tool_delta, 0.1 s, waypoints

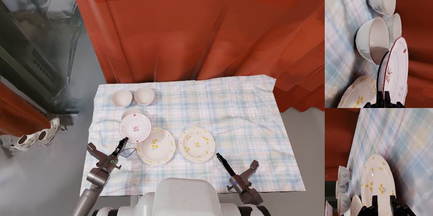R 317 1066 230, -36 38 85, 35 90 -26, 20. L -193 1007 310, 34 42 84, 24 -90 36, 3. Camera 1141, 0 90 45, 100 0 0

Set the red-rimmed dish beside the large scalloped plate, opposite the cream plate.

R499501500500500499501 L517480473501496502497
